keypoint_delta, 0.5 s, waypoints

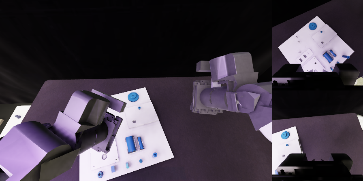R 208 391 194, 4 83 55, 100 1 -9, 21. L -108 405 96, 19 87 45, 90 3 -44, 33. Camera 565, -2 81 58, 100 3 0

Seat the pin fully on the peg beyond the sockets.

R570507520511497505502496504 L581548470500511450526513471
